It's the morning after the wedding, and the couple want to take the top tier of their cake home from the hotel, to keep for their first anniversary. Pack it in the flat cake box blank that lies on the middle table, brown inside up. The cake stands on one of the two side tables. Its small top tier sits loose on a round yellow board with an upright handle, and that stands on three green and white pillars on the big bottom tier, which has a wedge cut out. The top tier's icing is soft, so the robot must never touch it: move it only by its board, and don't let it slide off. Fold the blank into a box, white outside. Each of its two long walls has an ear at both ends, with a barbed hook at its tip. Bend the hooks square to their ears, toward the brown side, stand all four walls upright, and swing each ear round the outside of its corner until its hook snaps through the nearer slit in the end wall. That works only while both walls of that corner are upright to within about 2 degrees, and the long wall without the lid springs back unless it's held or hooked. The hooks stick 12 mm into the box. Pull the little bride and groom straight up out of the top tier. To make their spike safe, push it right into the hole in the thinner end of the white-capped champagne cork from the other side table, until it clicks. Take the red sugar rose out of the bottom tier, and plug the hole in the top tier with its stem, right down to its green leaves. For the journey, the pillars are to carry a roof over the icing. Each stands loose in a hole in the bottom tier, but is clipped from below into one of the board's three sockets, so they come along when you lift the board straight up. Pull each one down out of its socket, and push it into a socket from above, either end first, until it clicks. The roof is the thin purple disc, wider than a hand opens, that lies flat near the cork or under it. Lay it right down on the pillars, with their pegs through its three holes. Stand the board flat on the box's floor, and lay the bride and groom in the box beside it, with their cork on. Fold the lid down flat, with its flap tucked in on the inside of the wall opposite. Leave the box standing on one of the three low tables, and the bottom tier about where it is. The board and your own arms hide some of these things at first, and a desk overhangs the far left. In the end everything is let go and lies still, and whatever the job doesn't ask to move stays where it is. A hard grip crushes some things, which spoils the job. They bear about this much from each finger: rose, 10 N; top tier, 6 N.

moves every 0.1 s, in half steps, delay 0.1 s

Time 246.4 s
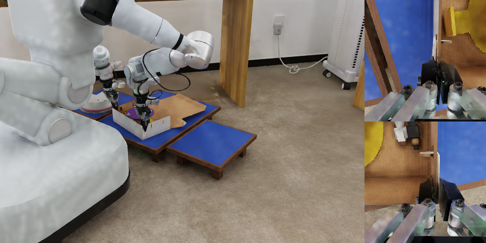C527 R460708621502600503565501424006e516594558 L422706670517598513565499424005e328593681

R503506500499500498522 L490506497
R498506497500500500517 L490506497
R489502498500500503505 L490504497
R490502497 L490504497
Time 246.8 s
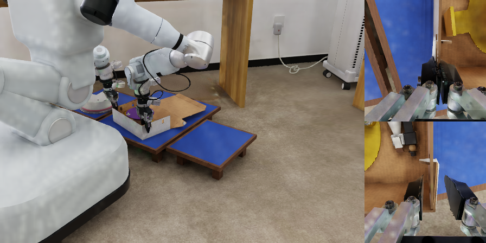C527 R461709622504600503565500424026e516594558 L422706670517598513565499424005e328593681

R493500497 L490506497
L490506497
R497468500 L490504497
R498436501 L490504497
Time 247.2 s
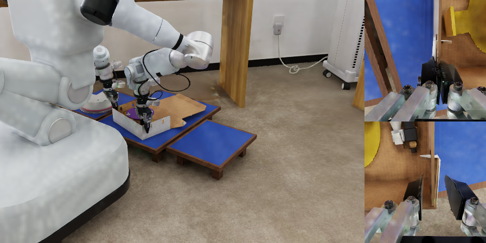C527 R460708620503600502565500424026e517593557 L422706670517598513565499424005e328593681

R514432512509494499500 L490504497
R525444519515488497500 L490504497
R542468517518480495494 L490506497
R551482520524476493494 L490506497
